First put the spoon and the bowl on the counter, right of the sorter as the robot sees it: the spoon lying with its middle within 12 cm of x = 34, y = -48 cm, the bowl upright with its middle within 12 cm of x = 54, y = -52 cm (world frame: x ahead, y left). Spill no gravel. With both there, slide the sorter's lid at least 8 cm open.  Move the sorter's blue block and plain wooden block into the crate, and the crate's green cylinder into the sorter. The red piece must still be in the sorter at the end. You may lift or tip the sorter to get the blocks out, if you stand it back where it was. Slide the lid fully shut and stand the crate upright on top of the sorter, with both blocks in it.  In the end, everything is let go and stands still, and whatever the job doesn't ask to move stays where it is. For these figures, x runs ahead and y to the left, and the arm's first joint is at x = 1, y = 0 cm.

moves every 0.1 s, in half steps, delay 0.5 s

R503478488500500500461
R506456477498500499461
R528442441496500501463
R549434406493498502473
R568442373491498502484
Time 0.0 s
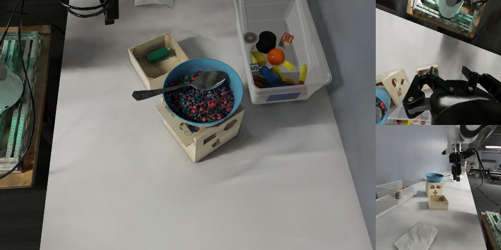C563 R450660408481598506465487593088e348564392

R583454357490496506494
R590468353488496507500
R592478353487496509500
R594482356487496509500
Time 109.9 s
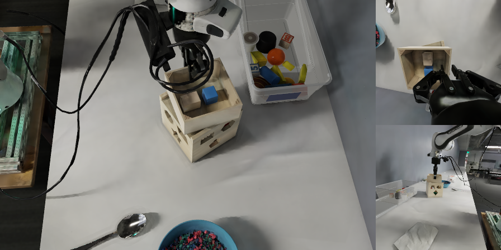C563 R503665368500600499465501594031e389569391

R502486501
R499494502
R501496502
R502496501
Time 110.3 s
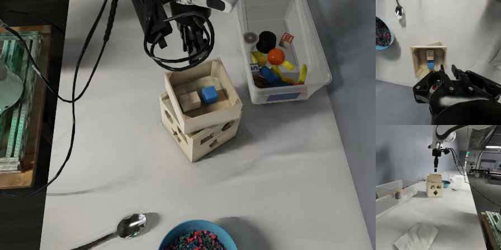C563 R503649368501600499465501594031e385568391

R504496501
R504496501
R504498501
hold
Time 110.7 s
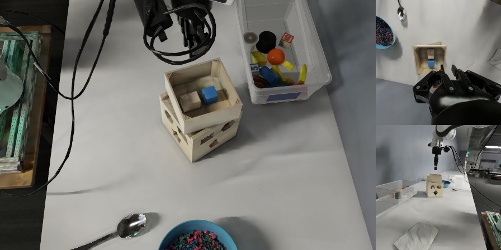C563 R503647368500600499465501594031e385568391

hold
hold
hold
hold
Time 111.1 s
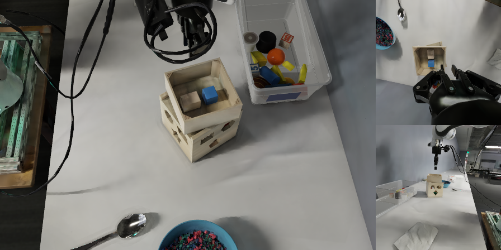C563 R503646368499600499465500594031e386568391

hold
hold
hold
hold
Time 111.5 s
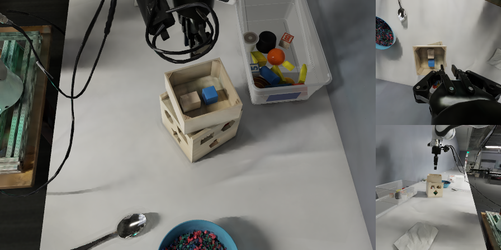C563 R504646368499600499465500594031e386568391

hold
hold
hold
hold
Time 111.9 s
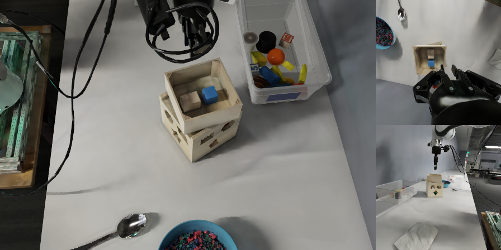C563 R504646368499600499465500594031e386568391

hold
hold
hold
hold
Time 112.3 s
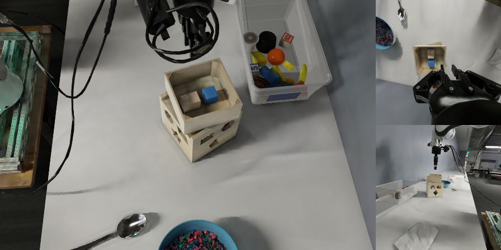C563 R504646368499600499465500594031e386568391

done
